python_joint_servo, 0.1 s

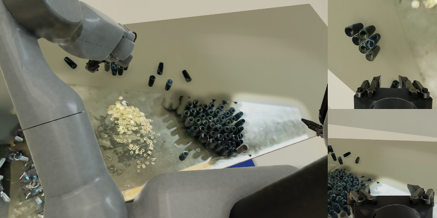R joints 43 -55 -65 123 54 -33 -52, 294 -459 240, 76 30 -58, 37 -93 0, 89. L joints -58 -73 126 -91 -33 27 31, 593 249 76, 39 24 -89, -84 48 -24, 42. Camera 2 202 869, 44 -23 -87, -11 -97 20
right.servo_j([0.743, -0.961, -1.135, 2.144, 0.949, -0.584, -0.910])
right.gripper.move(0.089)
left.servo_j([-1.019, -1.275, 2.205, -1.589, -0.575, 0.476, 0.540])
left.gripper.move(0.042)

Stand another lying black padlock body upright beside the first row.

left.servo_j([-0.995, -1.459, 2.339, -1.618, -0.399, 0.519, 0.565])
left.gripper.move(0.043)
